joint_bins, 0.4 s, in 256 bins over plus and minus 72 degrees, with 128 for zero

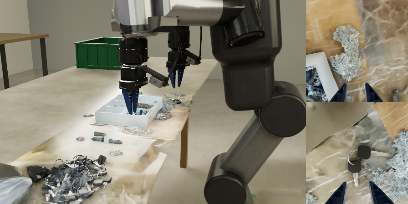R joints -75 -86 74 -138 96 -75 10, 255 -223 76, 0 0 -100, 45 89 0, 27. L joints -78 68 -70 -123 -94 -81 25, 309 174 77, -1 0 -100, 14 99 0, 21. Camera -56 1169 401, 27 -92 -27, -96 -28 0

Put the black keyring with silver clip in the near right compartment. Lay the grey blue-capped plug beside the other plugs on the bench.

122 128 135 128 127 131 128 68 111 97 118 133 128 127 115 55
